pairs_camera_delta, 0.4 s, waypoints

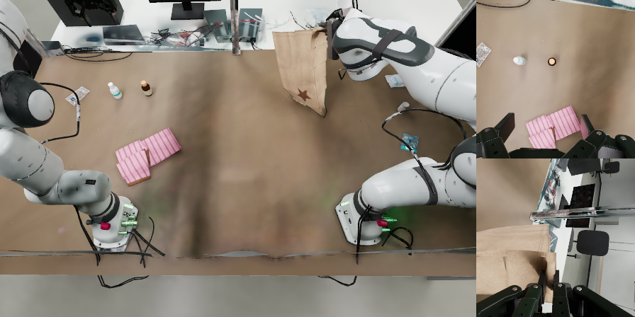R 317 -484 922, -38 -51 77, -23 -76 -61, 12. L -491 -493 910, 5 37 93, 99 -14 0, 88. Camera 1099, -2 -43 -90

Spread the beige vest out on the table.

R: position x=-32 y=+44 z=+21 rotation rx=-2.6 ry=-0.6 rz=-4.7 grip=-12
